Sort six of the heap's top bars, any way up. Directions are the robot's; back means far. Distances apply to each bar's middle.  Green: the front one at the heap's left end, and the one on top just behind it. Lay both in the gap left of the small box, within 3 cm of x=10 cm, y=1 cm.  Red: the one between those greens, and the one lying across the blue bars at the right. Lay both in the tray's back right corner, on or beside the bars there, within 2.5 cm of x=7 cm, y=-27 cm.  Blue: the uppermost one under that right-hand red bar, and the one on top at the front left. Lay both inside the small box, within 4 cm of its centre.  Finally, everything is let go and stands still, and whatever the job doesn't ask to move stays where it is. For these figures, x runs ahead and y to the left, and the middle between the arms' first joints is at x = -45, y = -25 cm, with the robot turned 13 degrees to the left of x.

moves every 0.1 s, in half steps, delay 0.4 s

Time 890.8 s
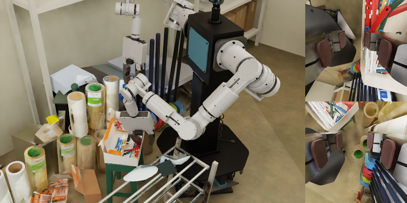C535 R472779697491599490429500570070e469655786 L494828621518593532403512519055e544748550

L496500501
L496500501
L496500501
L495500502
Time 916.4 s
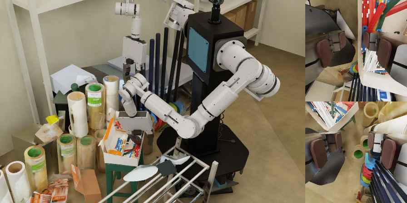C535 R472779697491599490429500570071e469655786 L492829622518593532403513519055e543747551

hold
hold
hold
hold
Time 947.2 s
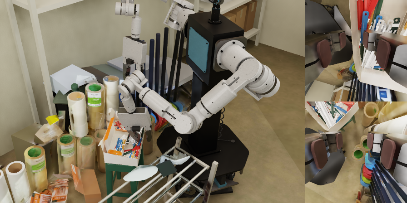C535 R472779697491599490429500570068e469655786 L490828629519593532403513520055e540745557

hold
hold
hold
hold
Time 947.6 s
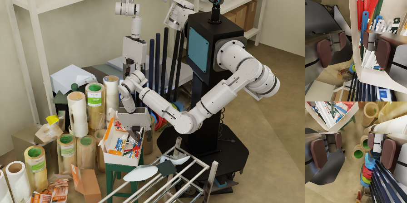C535 R472779697491599490429500570071e469655786 L490828629519593532403513520055e540745557

hold
hold
hold
hold
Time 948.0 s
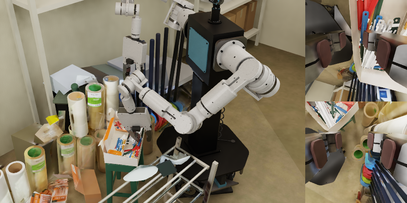C535 R472779697491599490429500570070e469655786 L490828629519593532403513520055e540745557

hold
hold
hold
hold
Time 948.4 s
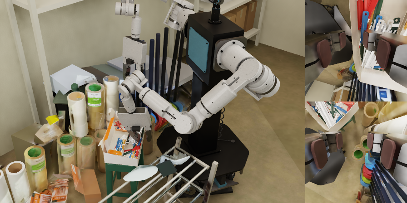C535 R472779697491599490429500570070e469655786 L490828629519593532403513520055e540745557

L500474500497500501525
L500448500497500503525
L498422499492500505508
L499408496486498508500
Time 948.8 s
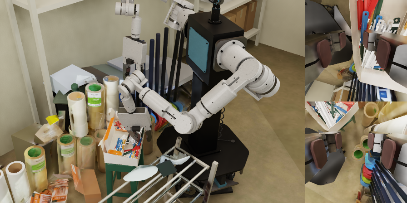C535 R472779697491599490429500570071e469655786 L490828629519593532403513520055e540745557

L485400494481500512500
L474398490476500514507
L462398488473500516500
L456402486471500515500e460402551
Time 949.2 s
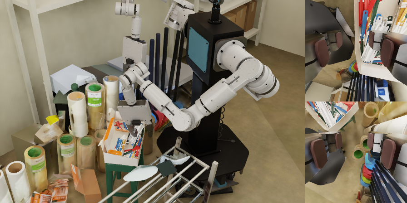C535 R472779697491599490429500570070e469655786 L490816628516595527402511517076e537740558

L462416486474500512507e469412550
L468426488479500511500
L477446494485500507500
L482460496489500507506
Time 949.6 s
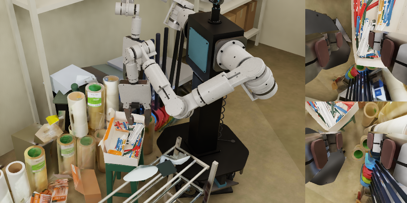C535 R472779697491599490429500570070e469655786 L485795626506599510401505516079e530726566

L491480497494500504500
L497494501e500502511
L500500500500500500507e501506509
hold
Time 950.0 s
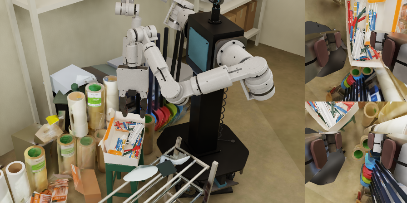C535 R472779697491599490429500570071e469655786 L479782624500600496401500515080e525712574

hold
L502500501501500498507
L502502501
hold
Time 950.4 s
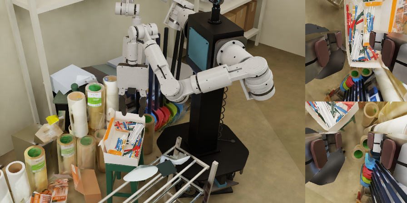C535 R472779697491599490429500570070e469655786 L478780624498600494401499515076e525710576

L500500500500500500508
hold
hold
L500500500500500500507
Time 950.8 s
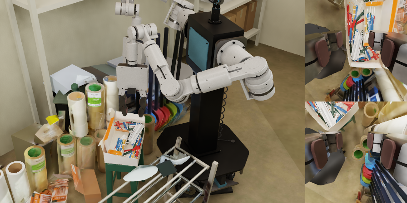C535 R472779697491599490429500570070e469655786 L478780624499600494401500515078e525710576

hold
hold
L500500500500500500507
hold
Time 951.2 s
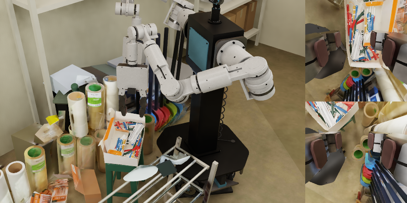C535 R472779697491599490429500570071e469655786 L478780624499600494401500515080e525710576

hold
L500500500500500500507
hold
hold
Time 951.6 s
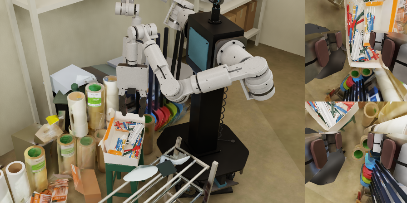C535 R472779697491599490429500570070e469655786 L478780624499600494401500515077e525710576

L500500500500500500507
hold
hold
L500500500500500500508
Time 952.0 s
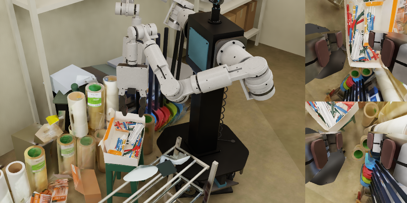C535 R472779697491599490429500570070e469655786 L478780624499600494401500515078e525710576

hold
hold
L500500500500500500507
hold
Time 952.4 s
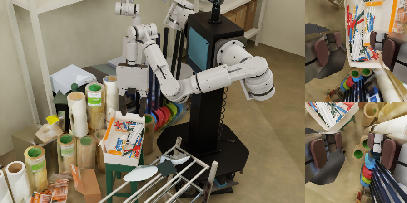C535 R472779697491599490429500570071e469655786 L478780624499600494401500515080e525710576

hold
L500500500500500500508
hold
hold
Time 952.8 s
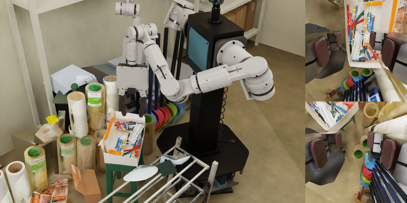C535 R472779697491599490429500570070e469655786 L478780624499600494401500515076e525710576

L501500498500500500507
hold
hold
L500502500500500500507
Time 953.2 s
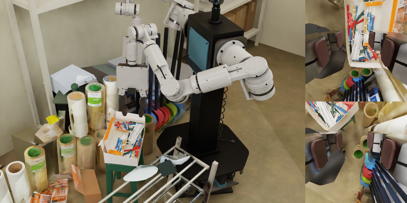C535 R472779697491599490429500570070e469655786 L478780624499600494401500515079e525710576

hold
hold
L500500500500500500508
hold
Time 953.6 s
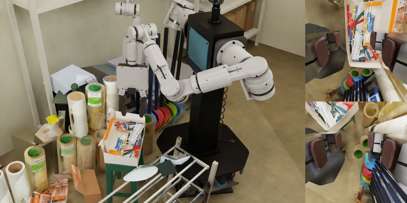C535 R472779697491599490429500570071e469655786 L478780624499600494401500515080e525710576

hold
L500500500500500500507
hold
hold
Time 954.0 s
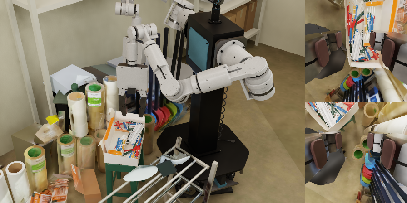C535 R472779697491599490429500570070e469655786 L478780624499600494401500515077e525710576

L499498502500500500508
hold
hold
L500500500500500500507
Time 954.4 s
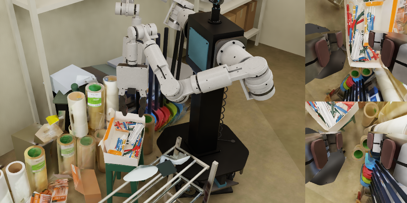C535 R472779697491599490429500570070e469655786 L478780624499600494401500515078e525710576

hold
hold
L500500500500500500507
hold
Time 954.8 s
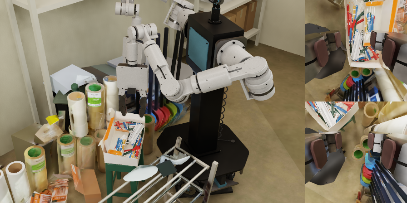C535 R472779697491599490429500570071e469655786 L478780624499600494401500515081e525710576

hold
L500500500500500500508
hold
hold
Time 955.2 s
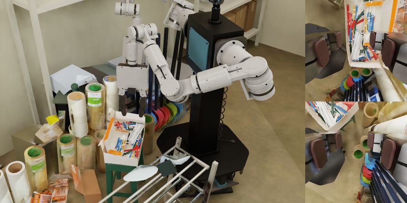C535 R472779697491599490429500570070e469655786 L478780624499600494401500515076e525710576

L500500500500500500507
hold
hold
L501500498500500500507
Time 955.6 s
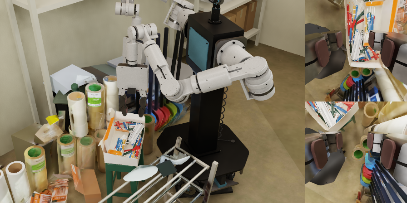C535 R472779697491599490429500570070e469655786 L478780624499600494401500515079e525710576

hold
hold
L500502500500500500507
hold
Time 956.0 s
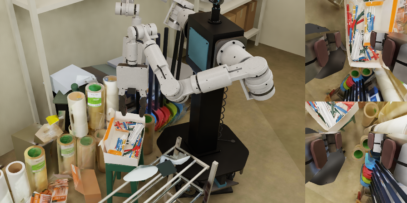C535 R472779697491599490429500570071e469655786 L478780624499600494401500515081e525710576

hold
L500500500500500500507
hold
hold
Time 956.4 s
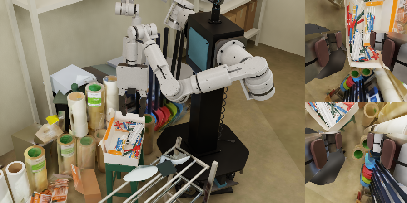C535 R472779697491599490429500570070e469655786 L478780624499600494401500515077e525710576

L500500500500500500508
hold
hold
L500500500500500500507
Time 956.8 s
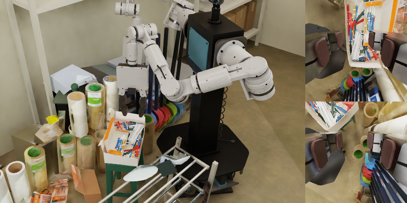C535 R472779697491599490429500570070e469655786 L478780624499600494401500515078e525710576

hold
hold
L500500500500500500507
hold
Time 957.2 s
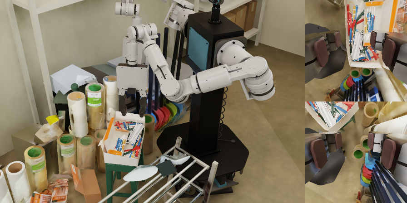C535 R472779697491599490429500570071e469655786 L478780624499600494401500515081e525710576

hold
L506528500510500495507
L514556503521500490500
L523580500529500485500
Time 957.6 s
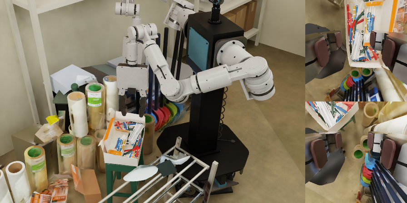C535 R472779697491599490429500570070e469655786 L478780624499600494401500515077e525711576

L528594500537502481507
L529602498537500481500
L528602500534500483500
L520596499522500487507e531548452
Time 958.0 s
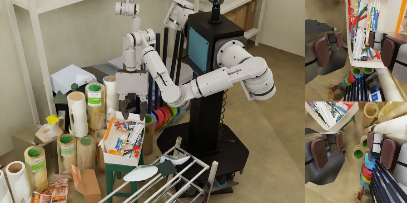C535 R472779697491599490429500570070e469655786 L480788624504600504401503516079e527718570

L510590495509498493500e523532466
L505568493
L505550498501500498506
L503524499
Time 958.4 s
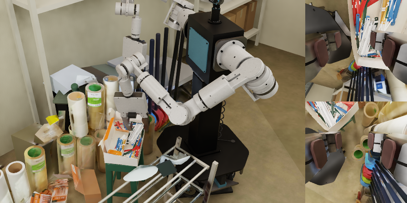C535 R472779697491599490429500570071e469655786 L485808625515595529403510520081e534734558

L503506499
L500500500500500500507
hold
hold
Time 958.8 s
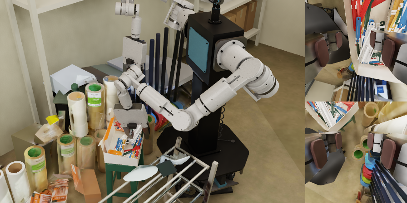C535 R472779697491599490429500570070e469655786 L486821625518593532403511520077e537739554

L500500500500500500507
hold
hold
L501500498500500500507
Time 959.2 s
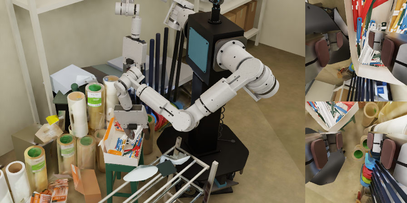C535 R472779697491599490429500570070e469655786 L486821625518593532403512520078e537739554

hold
hold
L500502500500500500507
hold
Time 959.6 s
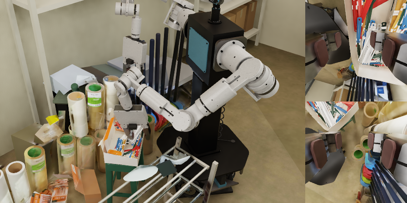C535 R472779697491599490429500570071e469655786 L486821625518593532403512520081e537739554

hold
L500500500500498500506
hold
hold
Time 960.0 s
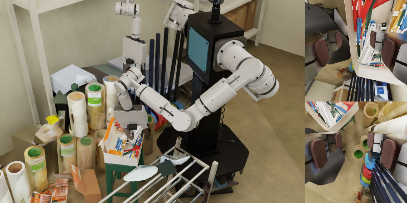C535 R472779697491599490429500570070e469655786 L486821625518593532403512520077e537739554

L500500500500500500507
hold
hold
L500500500500500500507
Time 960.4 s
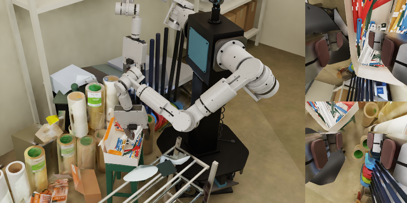C535 R472779697491599490429500570070e469655786 L486821625518593532403512520078e537739554

hold
hold
L500498500500500500506
hold
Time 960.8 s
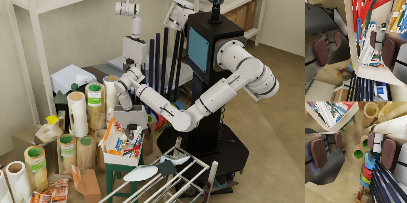C535 R472779697491599490429500570071e469655786 L486821625518593532403512520081e537739554

hold
L500500500500500500506
hold
hold
